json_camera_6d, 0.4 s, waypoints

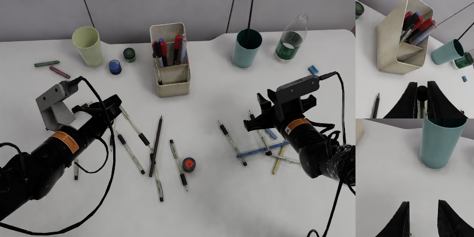R 207 -52 789, -25 -56 79, 93 -35 5, 21. L -134 -33 681, 45 -56 70, 70 -27 -66, 8. Camera 838, 0 -39 -92
{"right": {"position": [0.207, -0.052, 0.789], "rotation": [-0.251, -0.754, -0.607, 0.935, -0.351, 0.051], "gripper": 0.021}, "left": {"position": [-0.134, -0.033, 0.681], "rotation": [-0.558, -0.783, -0.275, 0.700, -0.266, -0.663], "gripper": 0.008}}

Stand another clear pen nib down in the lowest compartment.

{"right": {"position": [0.304, -0.011, 0.832], "rotation": [-0.252, -0.950, -0.187, 0.968, -0.251, -0.028], "gripper": 0.021}, "left": {"position": [-0.019, -0.161, 0.665], "rotation": [-0.301, -0.721, -0.624, 0.779, 0.192, -0.596], "gripper": 0.000}}
